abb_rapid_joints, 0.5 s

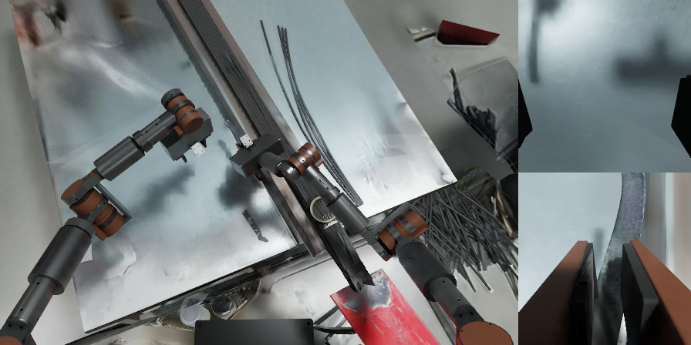R joints -45 89 57 -69 20 58 8, 631 23 147, 59 46 -66, 60 -80 -2, 11. L joints -154 -89 143 -56 -49 99 86, 597 168 198, 0 -1 -100, -64 77 -1, 66. Camera 72 -30 1315, 37 0 -93, -2 -100 -1
T_ROB_R: MoveAbsJ [-45.1,88.5,57.4,-69.4,20.5,57.7,8.4], vmax, fine, tool0;
T_ROB_R: g_MoveTo 11.3;
T_ROB_L: MoveAbsJ [-154.0,-88.7,143.2,-56.3,-49.1,99.3,85.7], vmax, fine, tool0;
T_ROB_L: g_MoveTo 66.2;

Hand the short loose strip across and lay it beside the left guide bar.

T_ROB_R: MoveAbsJ [-46.4,94.9,46.7,-74.3,18.7,58.6,13.8], vmax, fine, tool0;
T_ROB_R: g_MoveTo 5.0;
T_ROB_L: g_MoveTo 65.4;
